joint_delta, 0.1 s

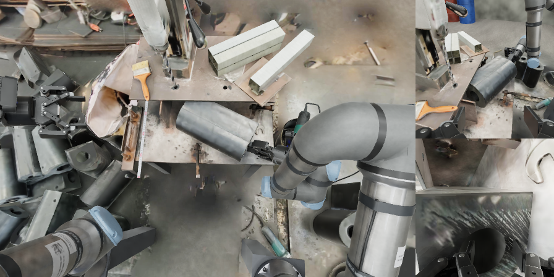R joints -90 -153 -129 49 152 41, 455 -209 60, 29 88 -38, -14 -36 -92, 56. L joints -42 -83 -121 -107 41 -222, 429 282 366, 27 -82 -50, -95 -31 0, 82. Camera 213 -112 893, 30 8 -95, 10 -99 -5

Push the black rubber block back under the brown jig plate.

R508505507503500507501 L500500500500500500499
